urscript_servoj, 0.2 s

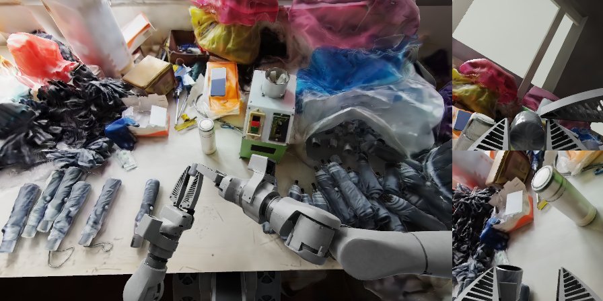R joints 14 -65 -111 -148 133 25 -37, 486 55 230, 59 59 -56, 2 -70 -71, 64. L joints 106 -3 0 -116 -29 -10 -33, 482 102 224, 89 -38 24, -45 -77 45, 38. Camera 242 16 798, 48 -2 -88, -2 -100 1
servoj([0.2435, -1.1340, -1.9334, -2.5849, 2.3242, 0.4328, -0.6457]) # right
rq_move(119) # right
servoj([1.8563, -0.0448, -0.0039, -2.0174, -0.5100, -0.1699, -0.5809]) # left
rq_move(174) # left

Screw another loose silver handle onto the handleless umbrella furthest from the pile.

servoj([0.2506, -1.1301, -1.9299, -2.5915, 2.3263, 0.4383, -0.6581]) # right
rq_move(121) # right
servoj([1.8520, -0.0460, -0.0016, -2.0292, -0.5125, -0.1618, -0.5773]) # left
rq_move(255) # left
